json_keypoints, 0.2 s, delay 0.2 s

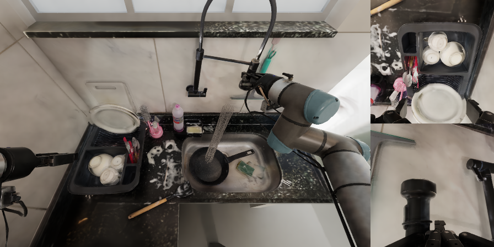R 701 -274 498, 89 29 -34, -31 95 0, 0. L 375 365 428, 48 -1 -87, -1 100 -2, 88. Camera 199 -33 866, 57 0 -82, 0 -100 0
{"right": {"points": [594.1, -309.4, 538.3, 704.6, -283.9, 497.7, 698.4, -264.9, 497.8]}, "left": {"points": [316.6, 366.8, 532.7, 374.1, 419.0, 426.5, 375.2, 311.4, 428.8]}}

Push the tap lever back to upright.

{"right": {"points": [570.8, -219.9, 491.8, 683.6, -211.7, 450.6, 680.4, -192.0, 450.6]}}
